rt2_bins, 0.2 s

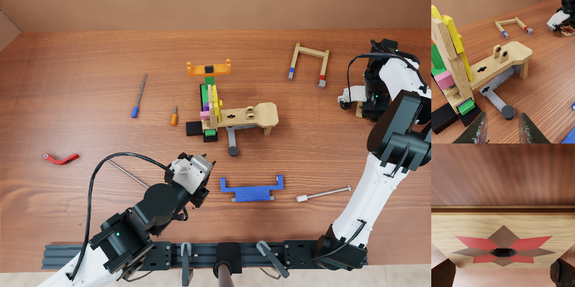R 423 -488 14, -14 -48 -87, 96 -29 0, 75. L 213 48 190, 73 -58 -35, -63 -78 -2, 25. Camera 62 30 787, 31 0 -95, -1 -100 0

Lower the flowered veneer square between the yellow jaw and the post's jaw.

0 128 128 130 128 128 128 97 128 128 128 128 128 128 185
